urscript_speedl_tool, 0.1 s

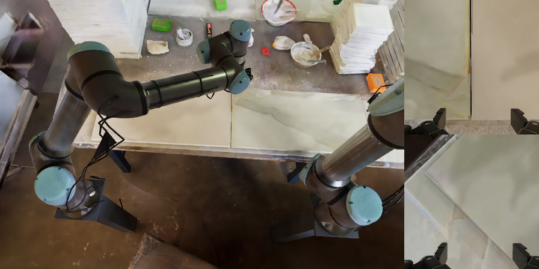R 759 997 562, 0 100 0, -66 0 75, 87. L 134 963 703, 0 100 -1, -100 0 6, 88. Camera 1064, 1 90 43, 100 -1 0

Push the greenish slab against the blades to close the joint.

halt
